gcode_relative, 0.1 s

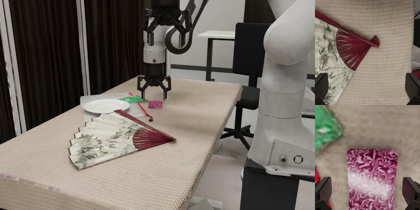R 507 -72 31, 0 0 -100, -92 -40 0, 79. L 329 253 304, 0 0 -100, -100 -1 0, 85. Camera -15 1130 422, 37 -88 -31, -92 -39 0

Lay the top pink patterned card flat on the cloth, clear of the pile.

T1 G91 G1 X0.0 Y-0.1 Z-2.9 A0.0 B0.0 C0.0 S79.0
